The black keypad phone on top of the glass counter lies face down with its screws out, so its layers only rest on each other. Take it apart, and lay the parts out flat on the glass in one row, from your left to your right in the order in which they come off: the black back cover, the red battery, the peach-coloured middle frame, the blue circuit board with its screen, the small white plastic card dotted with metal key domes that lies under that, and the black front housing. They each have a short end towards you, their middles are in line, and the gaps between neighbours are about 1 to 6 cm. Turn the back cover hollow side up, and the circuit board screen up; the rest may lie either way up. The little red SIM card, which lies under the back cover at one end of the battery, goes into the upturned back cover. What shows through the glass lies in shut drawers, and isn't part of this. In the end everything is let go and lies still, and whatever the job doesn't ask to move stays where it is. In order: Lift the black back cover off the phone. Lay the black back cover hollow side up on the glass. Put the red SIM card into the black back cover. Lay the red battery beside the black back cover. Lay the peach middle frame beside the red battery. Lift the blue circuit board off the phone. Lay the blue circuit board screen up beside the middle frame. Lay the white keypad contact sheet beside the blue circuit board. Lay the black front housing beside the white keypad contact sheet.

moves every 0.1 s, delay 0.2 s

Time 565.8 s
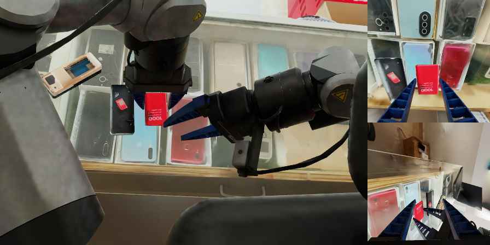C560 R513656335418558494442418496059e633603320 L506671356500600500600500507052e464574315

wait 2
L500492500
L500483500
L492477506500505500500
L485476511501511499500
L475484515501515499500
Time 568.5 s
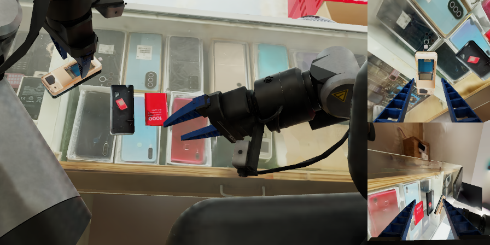C560 R513656335418558494442418496059e633603320 L464663372500600499568500427056e456577312

L496498503
L499499501
hold
hold
hold
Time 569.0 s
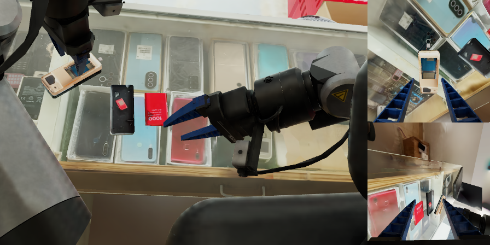C560 R513656335418558494442418496059e633603320 L462662373500600500567500425056e456578312

L500505500499501499509
L500509499499502499509
L501510499500501500505
L502508500
L500505499
L500505499
L500505499
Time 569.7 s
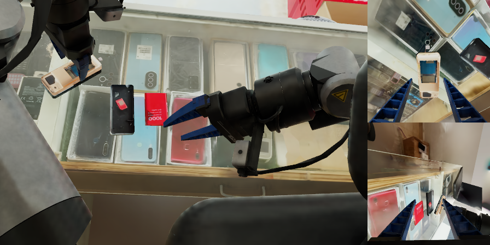C560 R513656335418558494442418496059e633603320 L463666373500600500565500424065e456579312

L500506499
L500506499
L500506499
L500503499
hold
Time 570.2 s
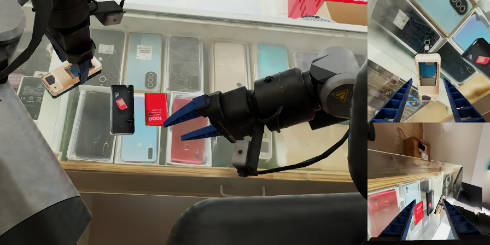C560 R513656335418558494442418496059e633603320 L463668373500600500565500424065e456580312

hold
hold
L500501500500501500473
L500500500500501500473
L500500500500500500485
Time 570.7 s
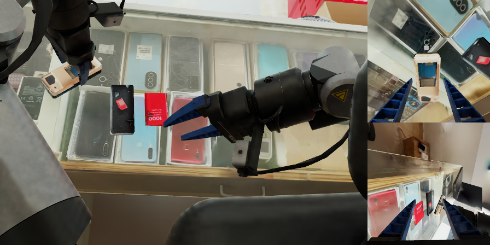C560 R513656335418558494442418496059e633603320 L463669372500600500565500424053e456580312

L500500500500500500492
L500500500500500500492
L500500500500500500492
L502489500
L503478499
L517478499501493500490
L530484496501486499490
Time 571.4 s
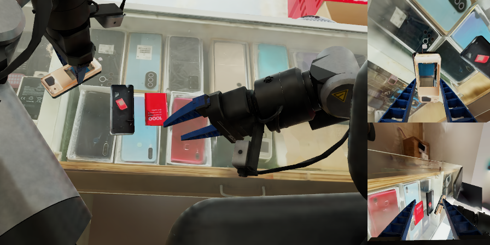C560 R513656335418558494442418496059e633603320 L463667371500600499565499424046e456580312

L525490496501492499490
L524494496501491500490
L530497494501486501490
L529497495501491500490
L528497495501491500490
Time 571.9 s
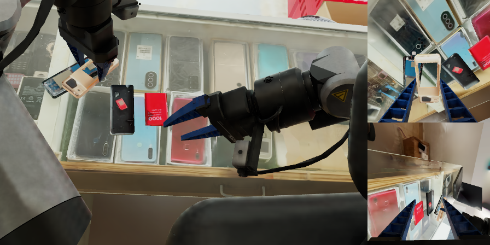C560 R513656335418558494442418496059e633603320 L475663368500600499580499440046e457575312

L532497493501487500490
L529497494501491500490
L528497495501490500490
L532498494501486500490
L529497495501490500490
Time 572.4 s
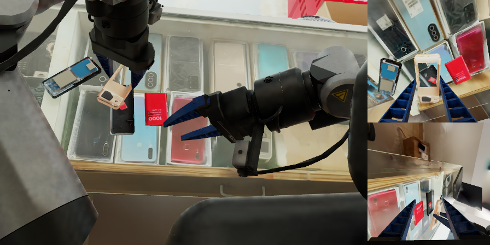C560 R513656335418558494442418496059e633603320 L489663365500600499591499459046e461572313

L528497494501491500490e509500504
L532497493501487500490e511501505
L529499492500490499490
L528500492500490500490
L532498493501487500490
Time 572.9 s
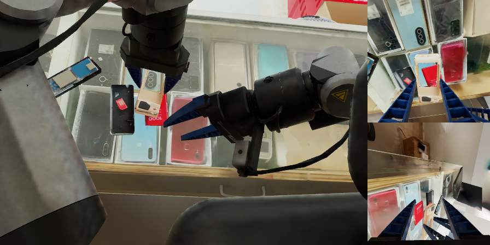C560 R513656335418558494442418496059e633603320 L504664361500600500598500481046e466572316

L529497494501491500490
L522501496500493500490
L519504497501493500490
L516505498501494500490
L513503498501496500490
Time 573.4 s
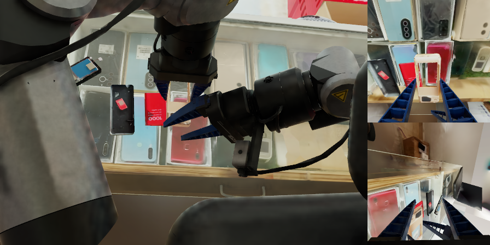C560 R513656335418558494442418496059e633603320 L517665358500600499600500500046e473572318

L509500500501497500490
L505502501
L503503502
L501504502
L500505502
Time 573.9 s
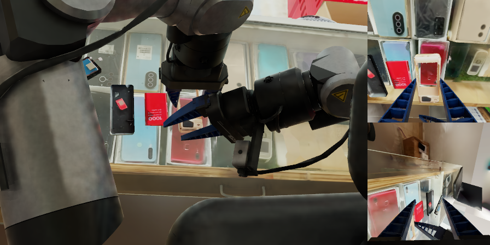C560 R513656335418558494442418496059e633603320 L522668356500600500600500506046e476573319

L500505501
L501505500
L501505500
L500505500
L500502501
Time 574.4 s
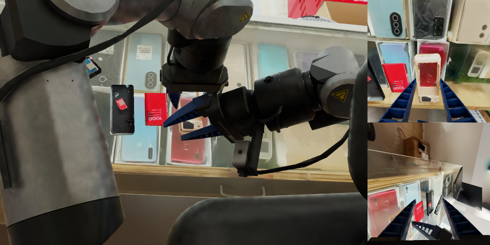C560 R513656335418558494442418496059e633603320 L522670357500600500600500506046e477574320

hold
hold
hold
hold
L500500500500499500514
L500500500500499500513
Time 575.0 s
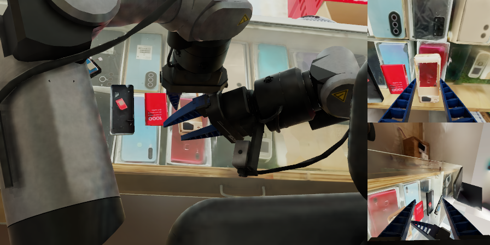C560 R513656335418558494442418496059e633603320 L522671357500600500600500506046e477574320

L500500500500500500508
hold
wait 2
L500492500
L500483500
L492477505501504499491
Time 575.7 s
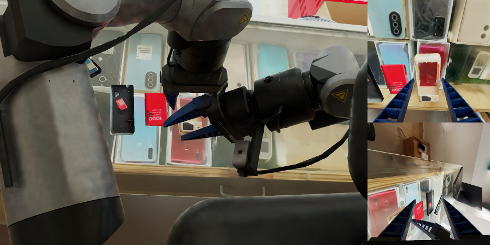C560 R513656335418558494442418496059e633603320 L522671357500600500600500507057e476574320

L483477509501509499491
L473487512501512500495
L470494514501514500500
L476499510500509500500
L475501509500509500500
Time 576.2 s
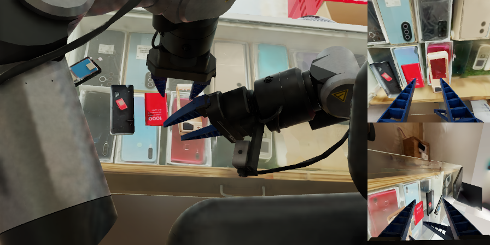C560 R513656335418558494442418496059e633603320 L514664359500600500600500491049e471571318

L470501511500514499500
L474501509500509500500
L475501508501509500500
L470501511501514500500
L474501510500509500500
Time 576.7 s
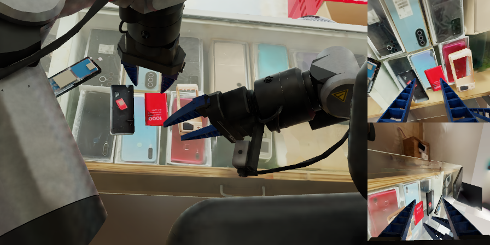C560 R513656335418558494442418496059e633603320 L501664363500600500596500470049e465573316

L475500508500509500500
L470500510500513499500
L474501509500509500500
L475501508500509500500
L471500510500513500500
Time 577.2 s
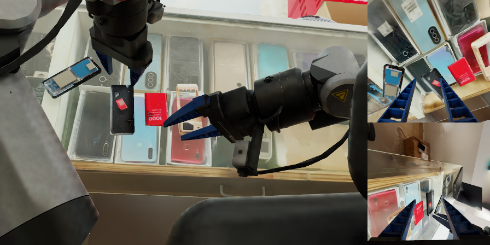C560 R513656335418558494442418496059e633603320 L486665368500600500586500449049e460576314

L474501508500508500500
L480501506500507500500
L481500506500508500500
L482500506500506500500
L486500505500505499500
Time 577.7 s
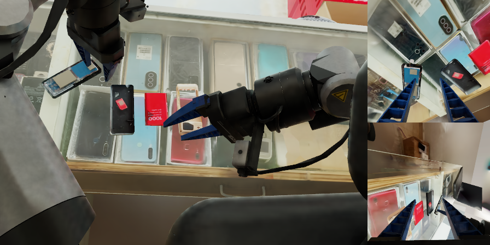C560 R513656335418558494442418496059e633603320 L474665371500600500575500433049e459578313

L492500503500503499500
L493501502500503500500
L493501502500503500500
L494501502500502500500
L495500502500502500500e502497501
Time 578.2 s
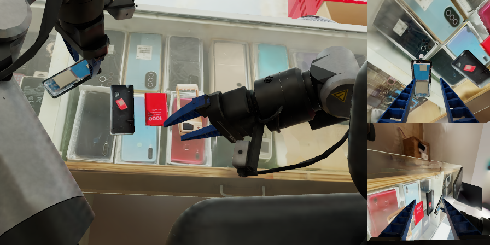C560 R513656335418558494442418496059e633603320 L468665373500600500569500427049e458579313

L496500502500502500500e503496501
L495497504501503501500
L497496505501503500500
L497496505
L499497503
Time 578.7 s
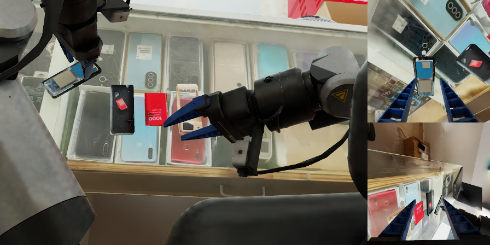C560 R513656335418558494442418496059e633603320 L465666373500600499566499425049e459580314

L501498501
hold
L501498501
L500498501
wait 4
L500503501
L501507501
L500509501
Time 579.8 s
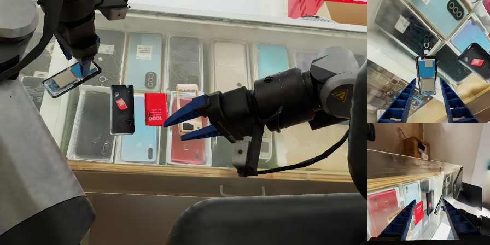C560 R513656335418558494442418496059e633603320 L465666374500600499565499424049e459580314

L499511498
L498509498
L498508497
L498508498
L498509498
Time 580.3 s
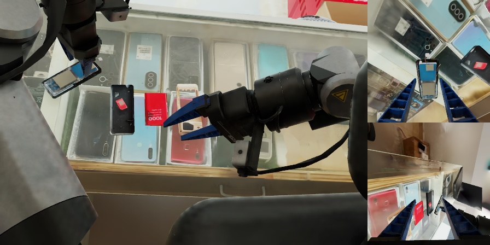C560 R513656335418558494442418496059e633603320 L465667375501600500565500424049e459581314

L498510498
L498508497
L498506497
L498505497
L498505497
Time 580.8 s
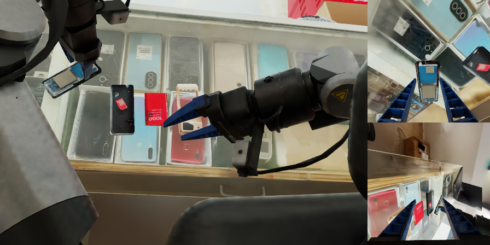C560 R513656335418558494442418496059e633603320 L465669375501600500565500424049e460582314

L498505497
L498505497
L499503498
hold
hold
hold
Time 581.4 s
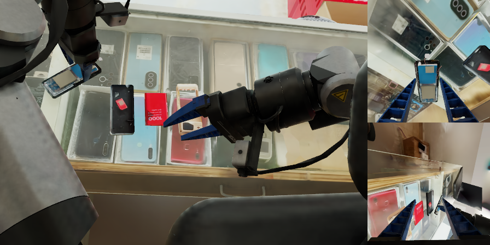C560 R513656335418558494442418496059e634603319 L465670375500600500565500424049e460582314

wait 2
R503498503500500503500 L500501500
R505497506500500505500
R508497509499501505500
R508497508499501505500
R508497508499501505500 L499500500501500500479
R508498508499501505500 L499500500501500500479
R508497508499501505500 L499500500500500500488
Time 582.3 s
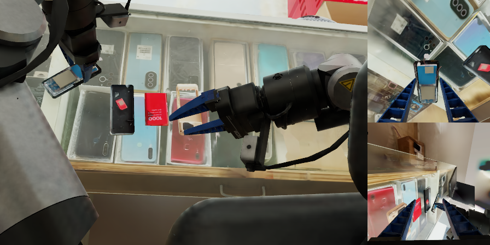C560 R515654338414550493450414496059e637607316 L465671375500600500565500424044e460583315

R508497507499501505500 L500500500500500500493
R506498506499501503500 L503495499499499498493
R504500504499501502500 L505489498499498497493
R502499503 L505485500499498497490
R502499502500500502500 L506482501499499496490
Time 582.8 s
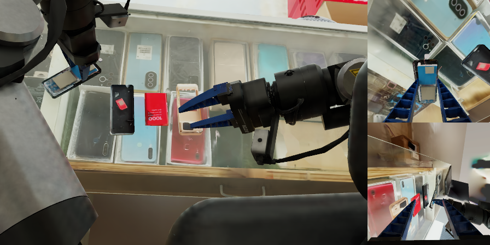C560 R519653341410544494456410497059e639612312 L465670374502600499566498425036e459582314

R502498502 L508481503500499496490
R503499502499500502500 L508482502500498497490
R503498503500500503500 L510486500499497494490
R503498504500501503500 L512490499498496491490
R504498504499501503500 L513493497497495491490
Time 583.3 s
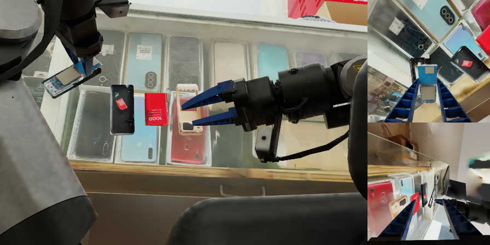C560 R520652342409541493459409496059e640614311 L468664372508600495568491427035e460581314

R503499503 L511497496497496493490
R503499504499500503500 L512497496497496493490
R503497504500500503500 L513496495497496491490
R504498505500501503500 L514496495496496491490
R503498503 L510497496497496493490e504500502
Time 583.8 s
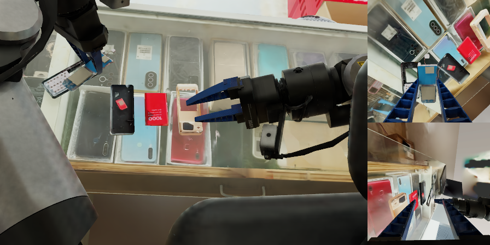C560 R521651344407536493464407497059e640617309 L475661370523597492571477433036e460582315

R504499503499500503500 L512497496497496492490e502499501
R504498503499500503500 L510493497497496493490
R504499505499501503500 L513493498497496492490
R503498503 L512496497497497493490
R503498503500500503500 L511497496497496493490
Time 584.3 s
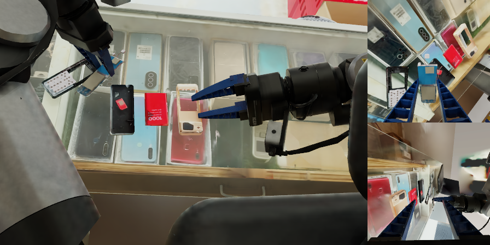C560 R523650346405532493468405498059e640619307 L481659368538592488571462440035e461584315

R504497504500500503500 L513496495497495491490
R504498505499500503500 L512496494496495490490
R503498503 L509497495497497493490
R503499503499501503500 L508497496497497494490
R503498504500501503500 L512496495496496492490
